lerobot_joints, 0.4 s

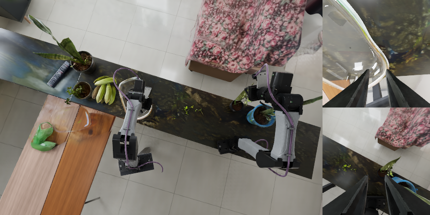R joints -13 76 90 -79 -7 -11, 277 -353 304, 44 3 -90, -1 -100 -4, 34. L joints -17 109 81 -60 9 7, 335 180 97, -1 -16 -99, -40 -90 15, 33. Camera 145 124 1134, 15 -3 -99, -19 -98 0
{"right_j1.pos": -13.0, "right_j2.pos": 75.7, "right_j3.pos": 89.7, "right_j4.pos": -79.0, "right_j5.pos": -7.2, "right_j6.pos": -10.7, "right_grip.pos": 38, "left_j1.pos": -16.7, "left_j2.pos": 108.7, "left_j3.pos": 80.6, "left_j4.pos": -59.6, "left_j5.pos": 9.3, "left_j6.pos": 6.7, "left_grip.pos": 37}

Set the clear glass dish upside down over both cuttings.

{"right_j1.pos": -13.0, "right_j2.pos": 75.7, "right_j3.pos": 89.7, "right_j4.pos": -79.0, "right_j5.pos": -7.2, "right_j6.pos": -10.7, "right_grip.pos": 38, "left_j1.pos": -4.7, "left_j2.pos": 107.9, "left_j3.pos": 81.4, "left_j4.pos": -60.9, "left_j5.pos": 13.8, "left_j6.pos": 4.5, "left_grip.pos": 36}
